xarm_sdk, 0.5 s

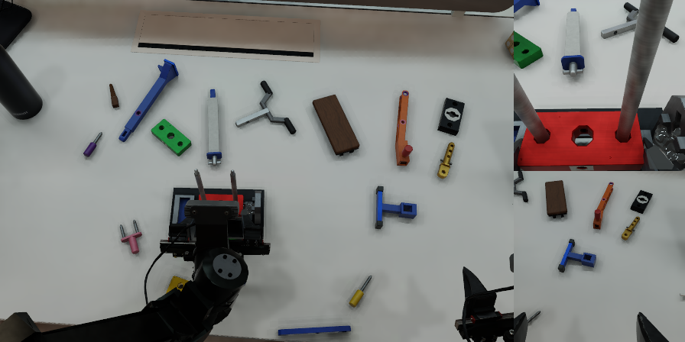R 286 -290 209, 81 13 -58, 17 -99 0, 70. L 405 72 47, 92 1 -40, 2 -100 1, 76. Camera 149 0 765, 42 2 -91, 5 -100 0
right.set_servo_cartesian([286.0, -289.6, 208.6, 179.5, -54.9, 9.9])
right.set_gripper_position(664)
left.set_servo_cartesian([405.2, 71.8, 47.0, 179.2, -66.5, 1.7])
left.set_gripper_position(722)

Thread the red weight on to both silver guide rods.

right.set_servo_cartesian([285.8, -289.6, 208.5, 179.6, -54.9, 9.9])
right.set_gripper_position(670)
left.set_servo_cartesian([405.1, 71.8, 40.5, 179.4, -66.8, 1.4])
left.set_gripper_position(339)
